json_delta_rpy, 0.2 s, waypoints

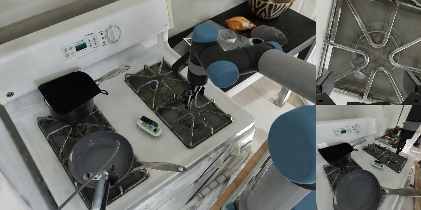R 457 -14 111, 0 2 -100, 28 -96 -2, 85. Camera -31 521 921, 52 -39 -76, -60 -80 1

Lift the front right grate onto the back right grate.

{"arm": {"position": {"x": 7.3, "y": -16.3, "z": -0.9}, "rotation": {"roll": -1.3, "pitch": 0.0, "yaw": 3.5}}}
